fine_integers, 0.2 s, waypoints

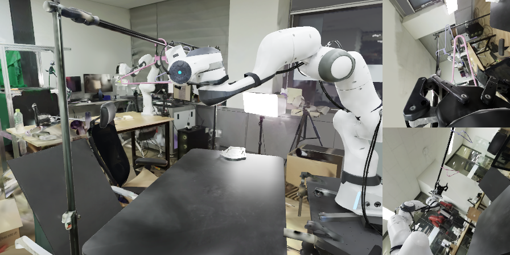R 706 102 614, 32 -95 0, 35 12 -93, 88. Camera 292 1154 618, 34 -92 -21, -94 -35 0
70635,10248,61402,523,19263,-18146,8826

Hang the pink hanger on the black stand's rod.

70717,10130,61390,512,19271,-18142,8840
